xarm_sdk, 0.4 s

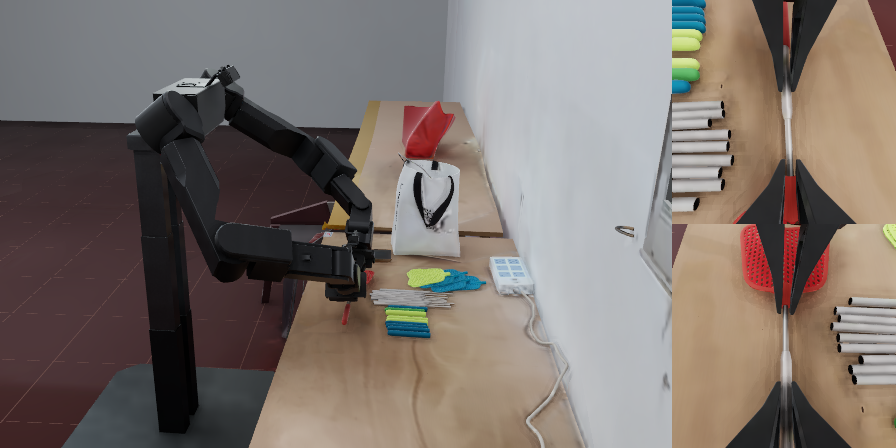R 430 -147 30, 4 70 -71, 100 0 6, 8. L 431 -66 29, -5 -71 -70, -100 6 2, 8. Camera 573 -1763 821, -10 93 -34, 99 11 0
right.set_servo_cartesian([429.6, -147.5, 29.5, 175.3, -44.2, 93.5])
right.set_gripper_position(67)
left.set_servo_cartesian([430.5, -65.7, 28.9, 178.4, -45.5, -92.1])
left.set_gripper_position(67)

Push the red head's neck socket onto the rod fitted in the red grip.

right.set_servo_cartesian([424.8, -144.1, 15.5, 177.1, -44.2, 92.8])
right.set_gripper_position(0)
left.set_servo_cartesian([423.6, -66.2, 14.6, 177.7, -45.3, -91.8])
left.set_gripper_position(0)
